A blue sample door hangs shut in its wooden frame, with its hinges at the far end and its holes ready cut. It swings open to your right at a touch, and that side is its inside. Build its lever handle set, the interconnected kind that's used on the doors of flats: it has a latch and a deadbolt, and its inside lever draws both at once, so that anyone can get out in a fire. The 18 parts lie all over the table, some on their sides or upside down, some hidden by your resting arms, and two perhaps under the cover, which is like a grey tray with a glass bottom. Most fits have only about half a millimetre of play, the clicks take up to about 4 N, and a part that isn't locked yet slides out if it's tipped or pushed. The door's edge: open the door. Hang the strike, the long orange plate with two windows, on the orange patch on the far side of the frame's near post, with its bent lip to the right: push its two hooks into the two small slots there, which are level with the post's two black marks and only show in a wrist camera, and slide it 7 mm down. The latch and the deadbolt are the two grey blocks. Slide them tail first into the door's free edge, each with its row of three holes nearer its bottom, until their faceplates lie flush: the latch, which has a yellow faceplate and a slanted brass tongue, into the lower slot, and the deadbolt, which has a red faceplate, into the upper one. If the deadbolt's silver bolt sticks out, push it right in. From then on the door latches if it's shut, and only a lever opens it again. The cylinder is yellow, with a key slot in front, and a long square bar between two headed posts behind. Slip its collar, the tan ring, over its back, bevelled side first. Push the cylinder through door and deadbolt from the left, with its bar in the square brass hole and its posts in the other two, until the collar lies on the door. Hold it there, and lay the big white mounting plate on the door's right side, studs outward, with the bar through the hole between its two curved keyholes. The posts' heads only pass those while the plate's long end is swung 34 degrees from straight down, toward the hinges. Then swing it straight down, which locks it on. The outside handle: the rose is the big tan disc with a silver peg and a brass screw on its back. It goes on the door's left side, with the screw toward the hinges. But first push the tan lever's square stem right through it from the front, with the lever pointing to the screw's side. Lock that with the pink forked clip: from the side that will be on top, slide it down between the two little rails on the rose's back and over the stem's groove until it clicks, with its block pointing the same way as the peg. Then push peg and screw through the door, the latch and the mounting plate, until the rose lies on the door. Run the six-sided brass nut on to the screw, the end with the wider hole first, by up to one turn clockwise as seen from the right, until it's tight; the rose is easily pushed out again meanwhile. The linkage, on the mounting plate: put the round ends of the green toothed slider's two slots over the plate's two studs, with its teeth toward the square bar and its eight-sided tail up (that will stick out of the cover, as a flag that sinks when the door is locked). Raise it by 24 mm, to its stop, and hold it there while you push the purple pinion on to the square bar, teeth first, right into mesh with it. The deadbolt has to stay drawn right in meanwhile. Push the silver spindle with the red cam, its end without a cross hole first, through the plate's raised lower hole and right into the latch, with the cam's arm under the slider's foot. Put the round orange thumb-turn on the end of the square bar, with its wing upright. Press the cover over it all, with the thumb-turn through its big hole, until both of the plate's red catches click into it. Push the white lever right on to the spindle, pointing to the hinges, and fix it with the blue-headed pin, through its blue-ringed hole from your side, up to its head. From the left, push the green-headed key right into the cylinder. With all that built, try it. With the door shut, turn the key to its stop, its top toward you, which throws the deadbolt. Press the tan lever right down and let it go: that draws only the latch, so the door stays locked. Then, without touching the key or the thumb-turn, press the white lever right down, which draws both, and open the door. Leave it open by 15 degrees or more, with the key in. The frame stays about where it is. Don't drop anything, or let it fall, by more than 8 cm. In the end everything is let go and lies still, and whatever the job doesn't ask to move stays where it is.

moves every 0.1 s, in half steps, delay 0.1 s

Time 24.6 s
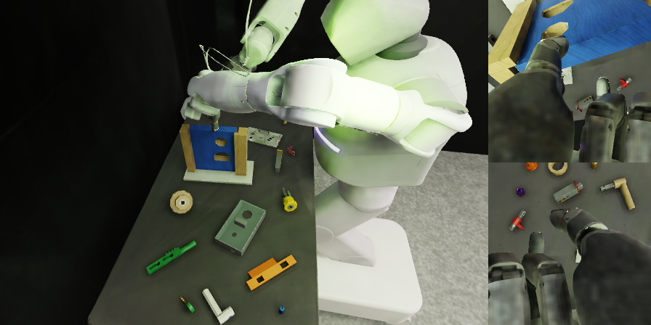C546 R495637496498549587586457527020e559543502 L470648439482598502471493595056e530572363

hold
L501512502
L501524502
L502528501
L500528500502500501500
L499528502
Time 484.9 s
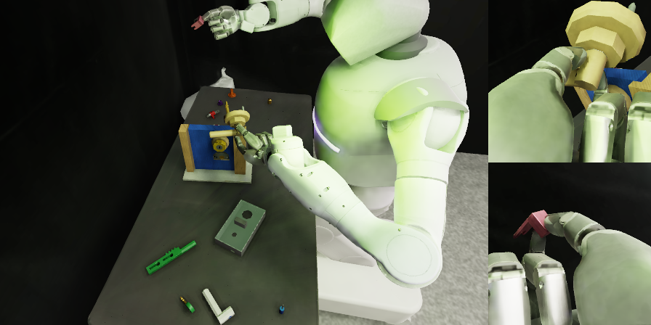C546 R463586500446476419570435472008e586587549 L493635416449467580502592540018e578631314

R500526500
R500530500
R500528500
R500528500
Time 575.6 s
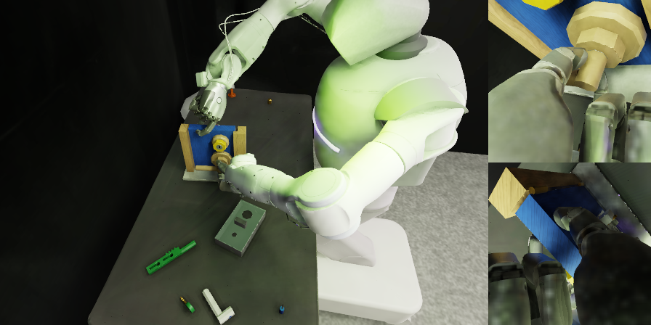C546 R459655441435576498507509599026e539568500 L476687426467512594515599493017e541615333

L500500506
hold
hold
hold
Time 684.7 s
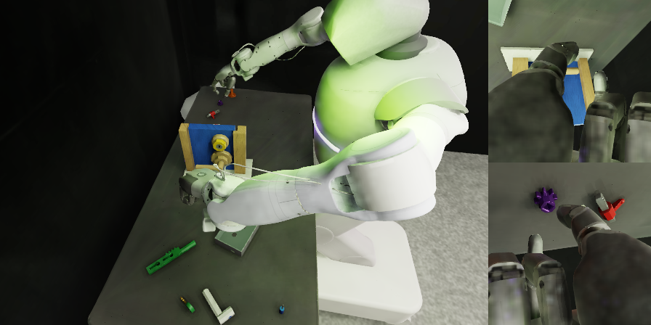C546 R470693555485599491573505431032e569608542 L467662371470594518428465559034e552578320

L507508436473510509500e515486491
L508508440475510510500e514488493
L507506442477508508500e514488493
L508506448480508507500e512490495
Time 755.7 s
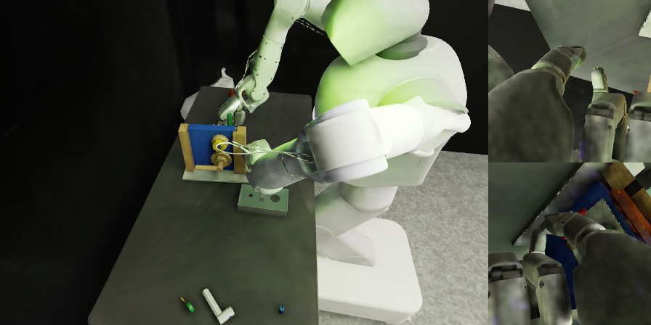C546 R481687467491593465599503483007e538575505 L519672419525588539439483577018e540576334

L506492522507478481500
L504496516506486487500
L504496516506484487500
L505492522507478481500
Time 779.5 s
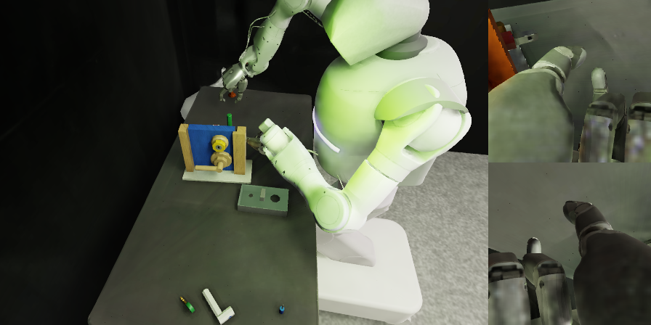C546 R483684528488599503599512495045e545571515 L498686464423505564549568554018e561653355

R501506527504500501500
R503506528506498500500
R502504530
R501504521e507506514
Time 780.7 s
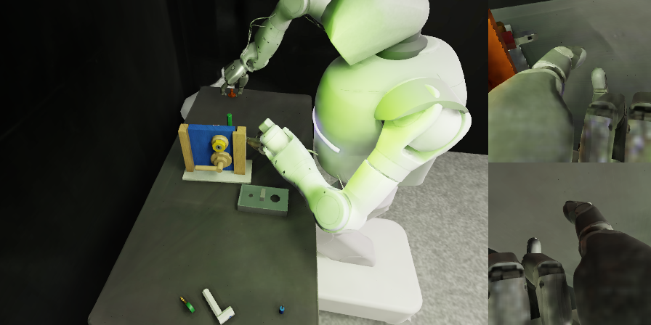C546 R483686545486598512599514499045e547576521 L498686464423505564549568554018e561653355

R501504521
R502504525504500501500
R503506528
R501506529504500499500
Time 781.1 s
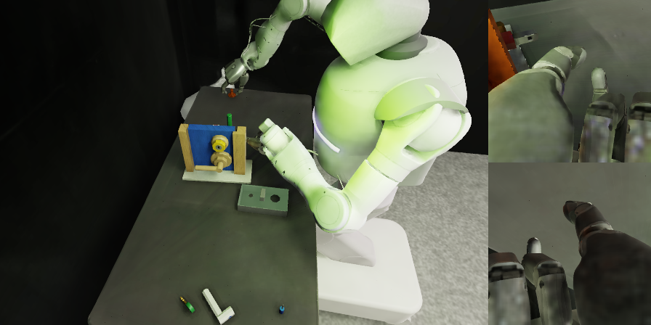C546 R484687549486598514599515499045e547578522 L498686464423505564549568554018e561653355

R501506527506500500500
R501504527e510510517
R503504528504498501500e513512520
R503504521
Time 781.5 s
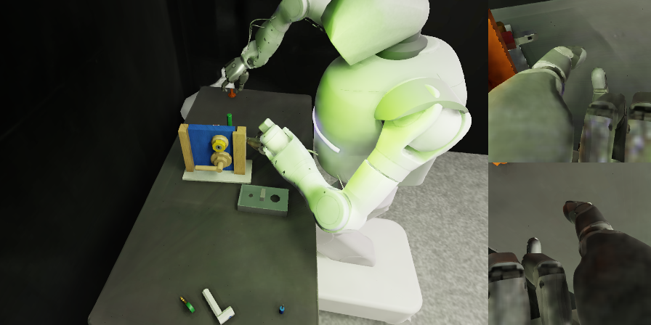C546 R484688556485597518599515500045e548580524 L498686464423505564549568554018e561653355

R501504521504500501500
R500504523
R502506523504500501500
R503506521
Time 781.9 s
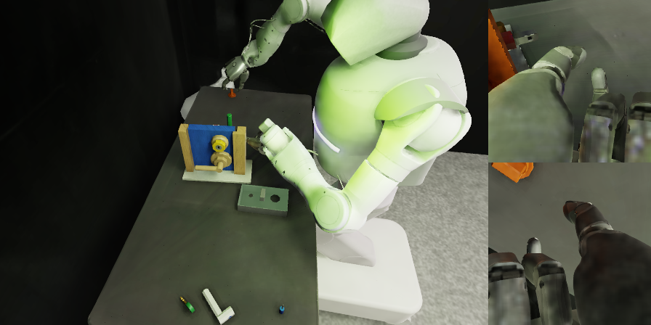C546 R484688560484597520599516501045e549582526 L498686464423505564549568554018e561653355

R501504519504500499500
R502502517
R500502516502498501500e512508516
R502504515e512508516
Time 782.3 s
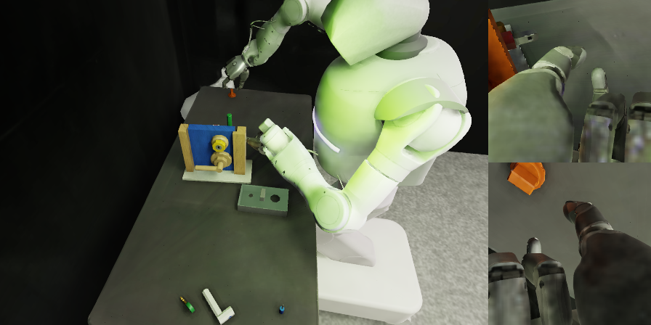C546 R484689564484596522599516502045e550584527 L498686464423505564549568554018e561653355

R502504515502502501500
R500502508
R500502508
R500502508502500501500
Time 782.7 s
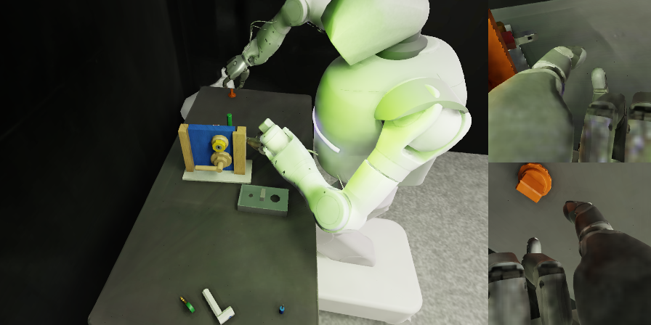C546 R484690567484596523599516502045e551586529 L498686464423505564549568554018e561653355

R500502508
R500500508
R500502506e510504511
R500502506502500501500e510504511
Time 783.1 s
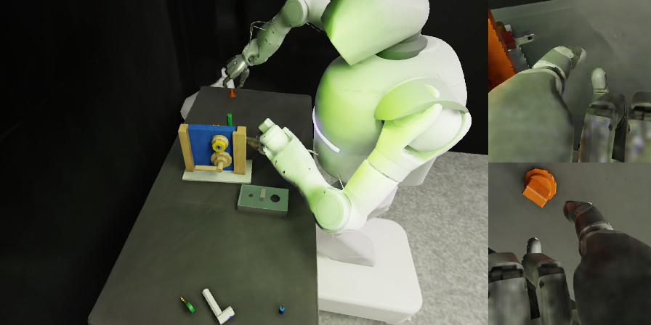C546 R484690568484596524599516503045e551587530 L498686464423505564549568554018e561653355

R502502509
R500502508
R500502508
R500502506502500501500
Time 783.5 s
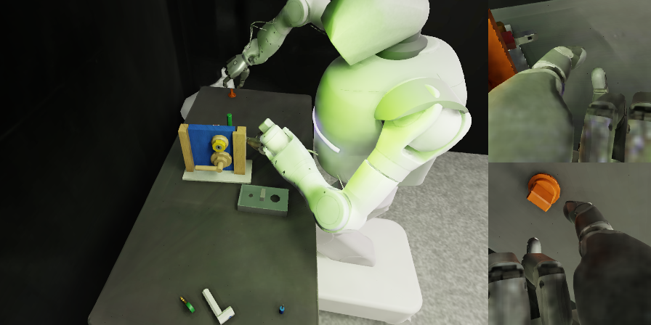C546 R484690570483595525599516503045e553588531 L498686464423505564549568554018e561653355

R500502506
R500502506
R500500506
R500500506
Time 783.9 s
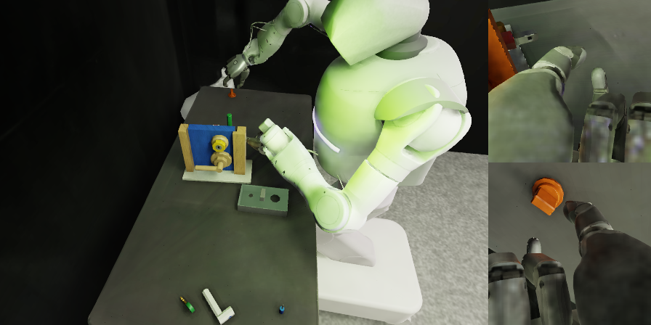C546 R484691572483595526599517503045e553589531 L498686464423505564549568554018e561653355

hold
hold
hold
hold
R499512502505500497485
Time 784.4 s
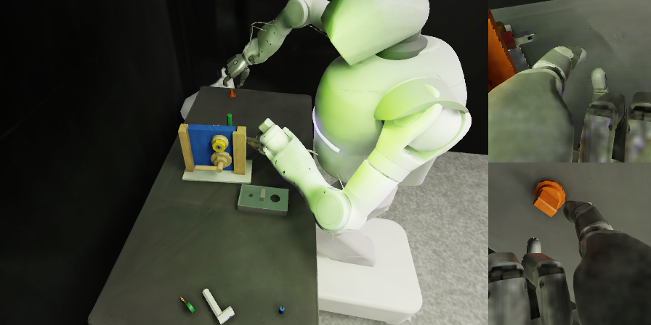C546 R484691572483595526599517503045e553589531 L498686464423505564549568554018e561653355

R499522504508498494485
R497526503510498494494
R497526503510498494500
R497526505508498494500
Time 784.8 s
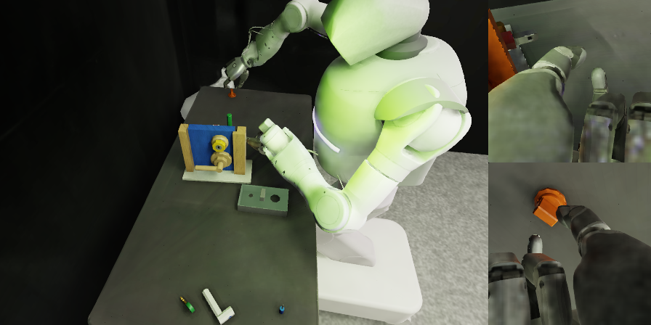C546 R484694573486594530599514504032e551592530 L498686464423505564549568554018e561653355

R497526505508498494500
R498516501505498497500
R498510499504500499500
R498510501505500497500
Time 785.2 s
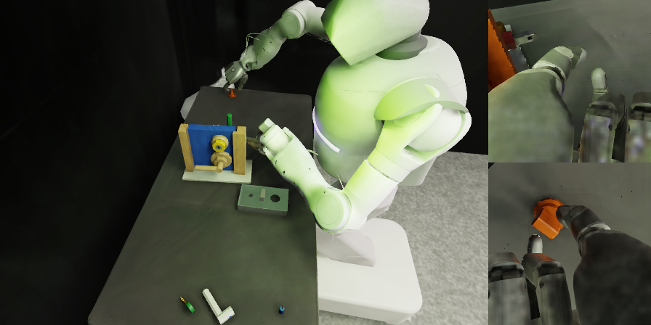C546 R483699574489593535599510506032e549597528 L498686464423505564549568554018e561653355

R499512502
R499512502503498497500
R500508500502500499468
R498502499500500500468
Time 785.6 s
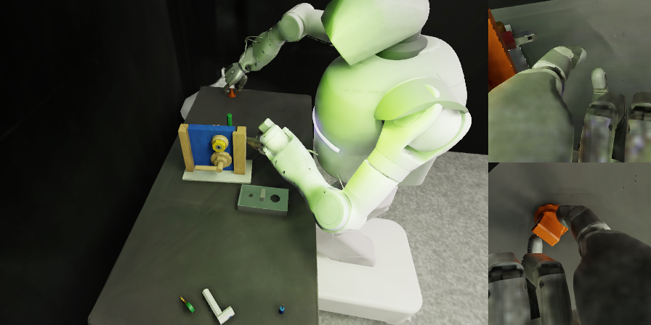C546 R483701575491592538599508507021e549599527 L498686464423505564549568554018e561653355

R498500499500500500493
R500500500500500500493
R500500500500500500493
R500488500
R500476500
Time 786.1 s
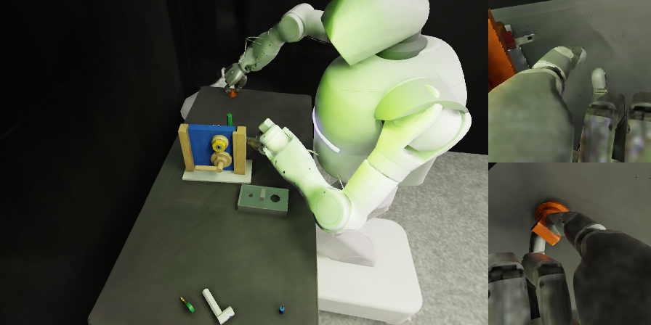C546 R483701574491592538600507507010e549599527 L498686464423505564549568554018e561653355

R498470499
R500472500
R499472502
R499472502
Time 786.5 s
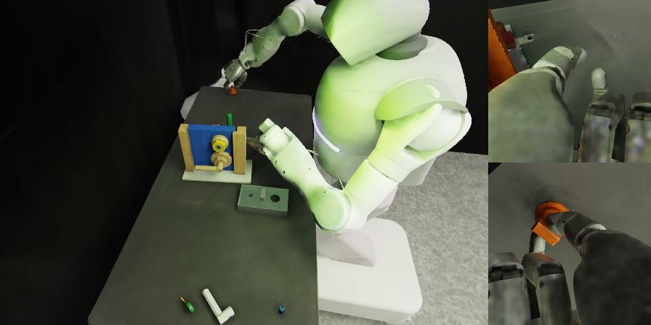C546 R483695574491592538600508507010e549593527 L498686464423505564549568554018e561653355

R500472500
R500484500
R498496499
hold
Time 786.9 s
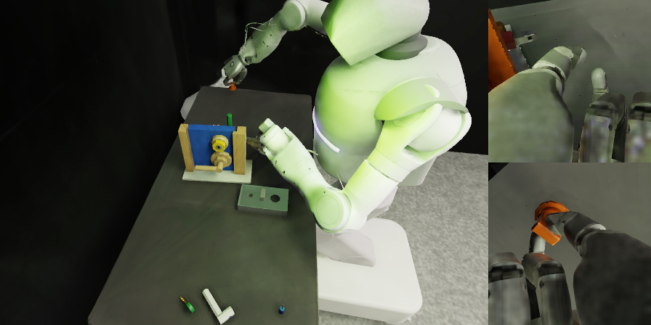C546 R483691574490592538599508506010e549589527 L498686464423505564549568554018e561653355

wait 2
R500492494 L501488502498502501500
R499486487496500499493 L503476503493504502500
R498482485494500500493 L505470503493504502500
R501486490 L504478501495504503500
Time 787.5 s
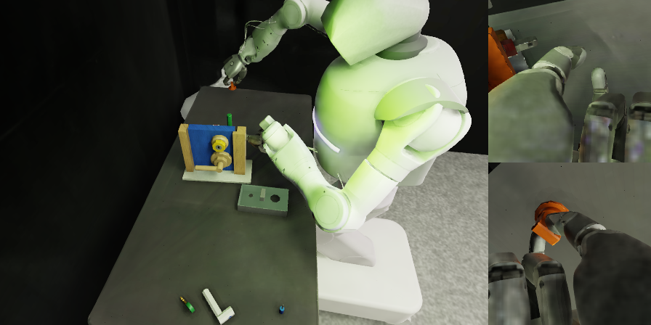C546 R483690572491593536600507507010e549587527 L499683464424506565550570551018e560653355

R500490485494502500493 L504480501495504503500
R498494477490502499493 L504478501493504502500
R499494473487500501493 L505476503493504502500
R499494473487500501493 L505474503495504503500e476484496
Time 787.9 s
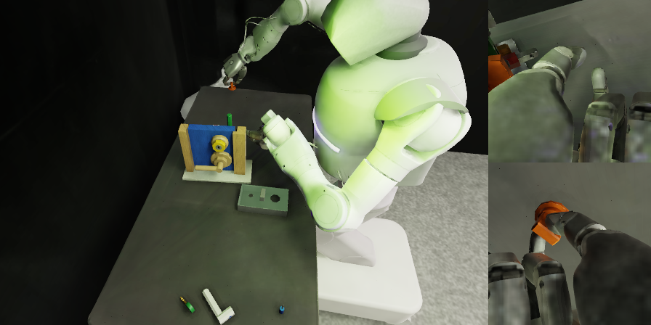C546 R483688568491595531600507505010e550584527 L500679464426508567550573546018e559652355

R499494473487502501493 L505474503495506503500e473478493
R499494479492502500493 L500480500495504503500
R499494479492502500493 L502486501495502503500
R498494475489502501493 L504486501495502503500
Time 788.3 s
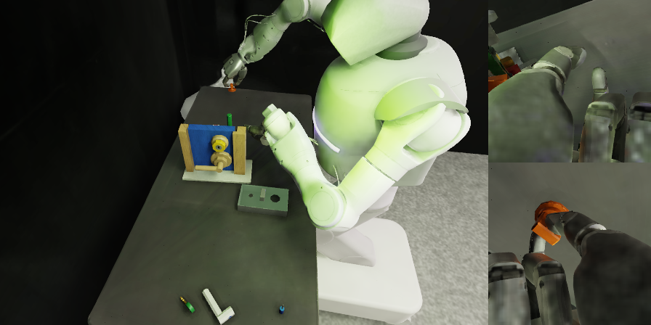C546 R483687563491597523600508504010e551582528 L501674465428509569550576542018e555649354

R498494475489502501493 L504484501496504501500e471474492
R499494473489500501493 L504484501e464466488
R499492473487500501493e517494515 L498484499497502503500
R499492473488502499493e518494517 L502486501495502503500
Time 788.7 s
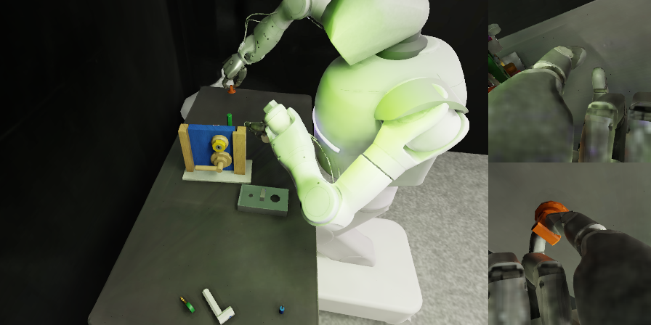C546 R483686557491598515600509503010e552581529 L502671465429510570550577539018e550644353

R501496482492502500493 L502488501e419398487
R499496479492500500493 L496492499e436416491
R500494475490500499493 L491494496
R499492473489502501493
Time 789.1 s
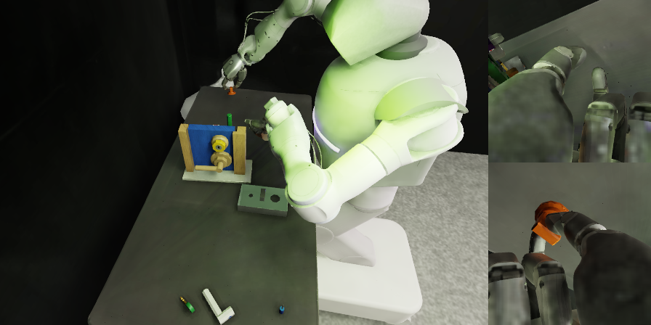C546 R483685553492599509600508502010e554580531 L502669465430511570549579537018e540632351

R499494473489502501493
R499494473487502501493 Le488478499
R499494473487502501493e518502517 Le484474500
R499494481492502500493e518502517
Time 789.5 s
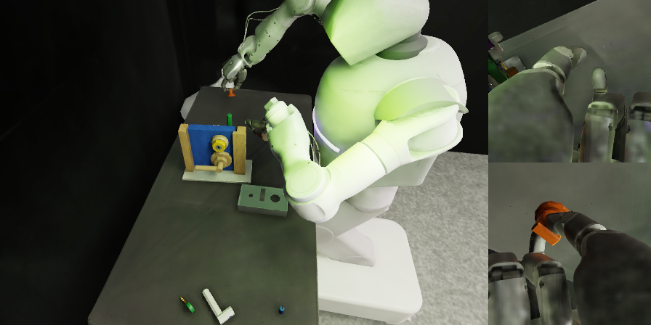C546 R483683547491600501600509500010e555579532 L502669465430511570550579537018e539630351

R498494483492502500493
R498494475490500499493
R499494473489502501493 Le487476501
R499494473489502501493 Le483470502
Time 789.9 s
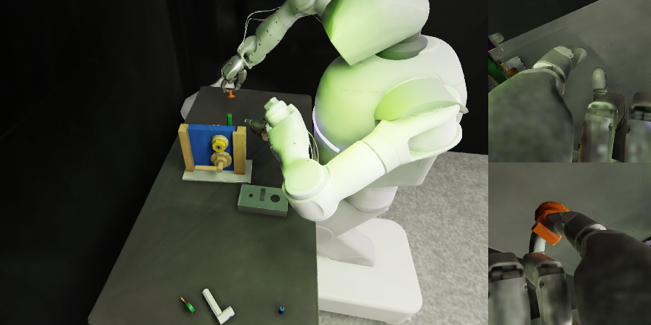C546 R483682542492599494600508499010e558579534 L502669465430511570549579537018e538628351

R499494473487502501493
R499492473488502499493e519506515
R499494481492500500493e519508515
R501496482492500500493 Le489476503
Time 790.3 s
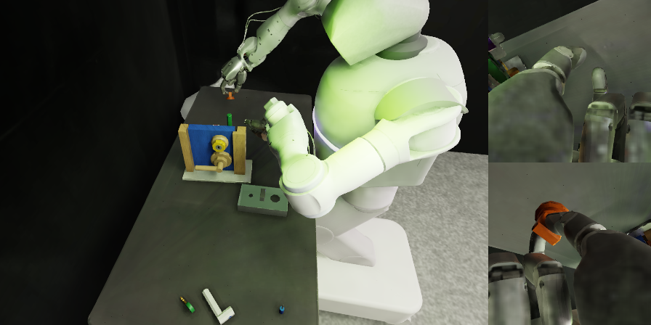C546 R482681536491598485600508497010e560580536 L502669465430511570549579537018e535624352

R500496475490502499493 Le484470504
R499494473489502501493
R499494473489502501493
R499494473487502501493e515510512
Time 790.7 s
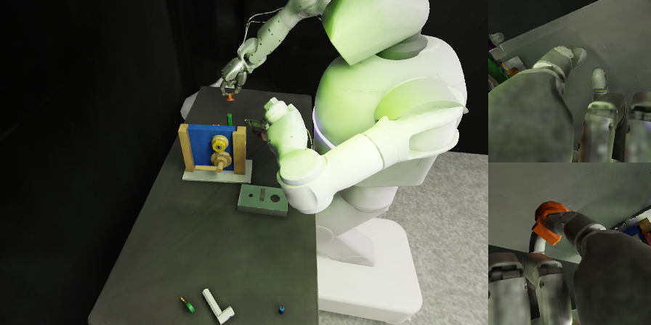C546 R482680532491597479600508495010e562580537 L502669465430511570549579537018e534621352

R499492473488502499493e517512515 Le488474505
R503496482492500500493 Le486468507
R499496479492500500493
R500496475490502499493
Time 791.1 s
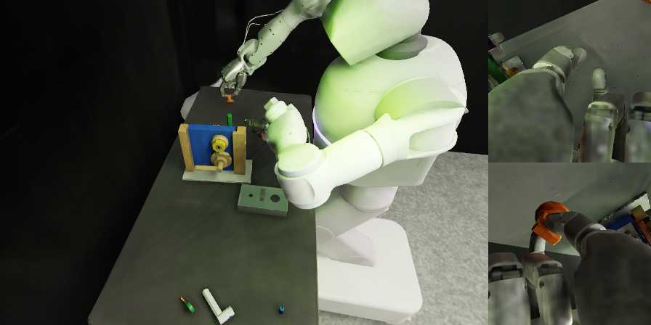C546 R482679526491595471600508494010e564582539 L502669465430511570549579537018e532617353

R499494473489502501493
R499494473489502501493 Le490472508
R499494473488500499493e513516512 Le487466509
R501494473488500499493e515518512
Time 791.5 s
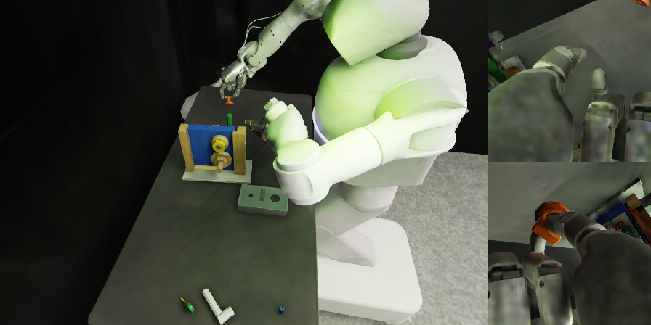C546 R482677520491593463599507492010e565582540 L502669465430511570549579537018e531614354

R503498482492502500493
R499496479492502500493
R498494475489502501493 Le492474508
R499494473487502501493 Le489466511
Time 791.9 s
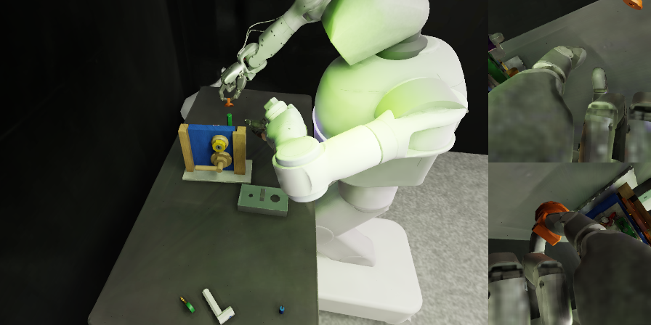C546 R482676515490590457599506491010e566585541 L502669465430511570549579537018e530612355

R499496473488502499493e510516509
R501496473490500499493e512518509
R502496476490502499493
R499496481492502500493 Le493476511
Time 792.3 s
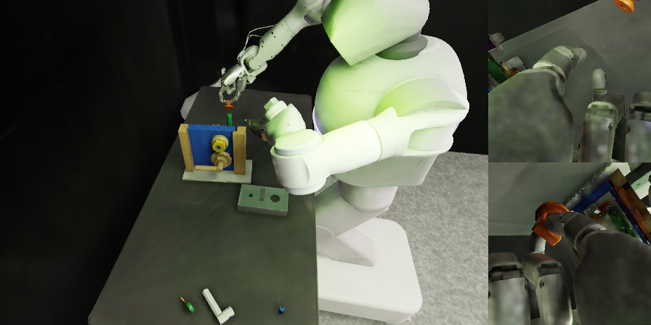C546 R482675509490586449599505490010e568587542 L502669465430511570549579537018e529608356

R499496481492502500493 Le493468513
R500494475489500501493
R499494471487500501493
R499494471488502499493e507518506
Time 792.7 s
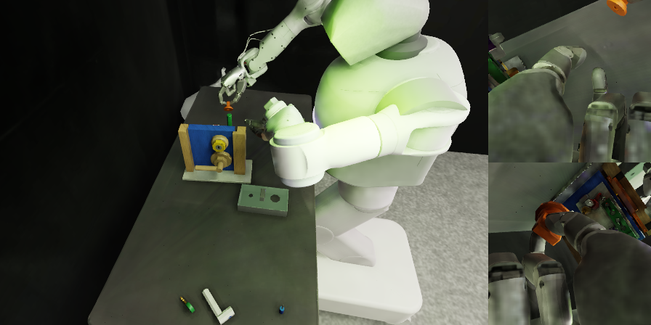C546 R482674505490582444599505489010e568588542 L502669465430511570549579537018e528605358

R499494471490502499493e509518506 Le495476511
R500496475490502499493 Le494470515
R499496481492502500493
R499496479492500500493
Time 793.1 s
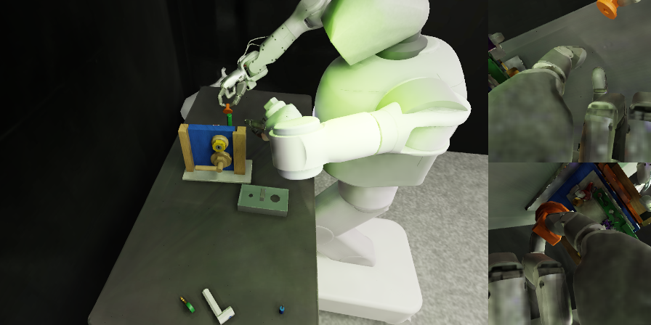C546 R482673499489577437599503487010e568591543 L502669465430511570549579537018e527601359

R498496475489500501493
R499494471487502501493e505518503 Le497478512
R501494473488502499493e507520504 Le496474514
R502496476490502499493
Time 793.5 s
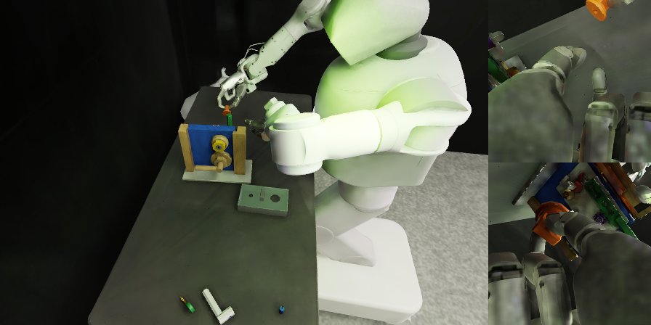C546 R481672493489572431599502486010e568593543 L502669465430511570549579537019e527599361

R499496473489502501493
R499496479492500500493
R499496479492500500493 Le497482510
R498494475490502499493 Le498478514
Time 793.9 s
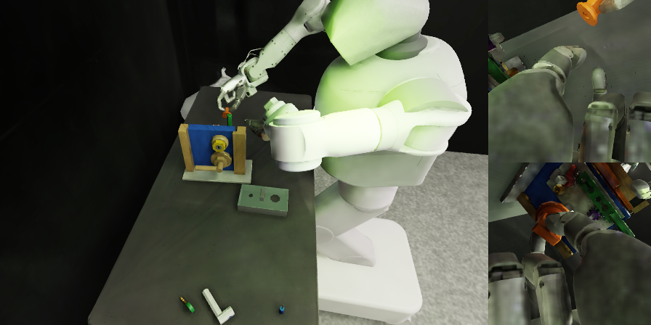C546 R481671489488568427599502485010e568595543 L502669465430511570549579537019e527598361

R499494471488502499493e506520502
R499494471487502501493e506524502
R502498476490502499493
R501494473490500499493
